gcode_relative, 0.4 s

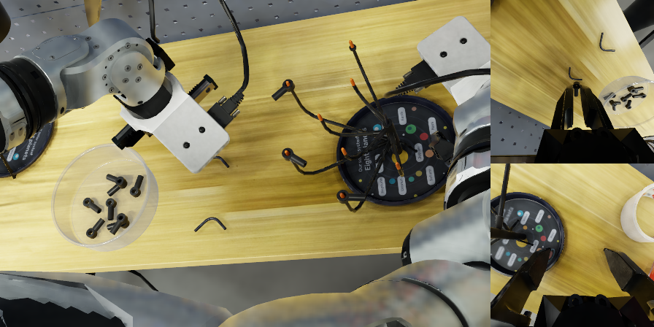R 332 -162 16, 42 24 -87, 59 -80 7, 82. L 289 126 47, -3 -4 -100, -78 63 0, 10. Camera -15 -215 697, 37 37 -85, 15 -93 -33

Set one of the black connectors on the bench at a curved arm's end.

T1 G91 G1 X-0.4 Y-0.3 Z0.4
T2 G91 G1 X0.7 Y-3.6 Z-8.4 A-0.1 B0.3 C-2.3 S0.0
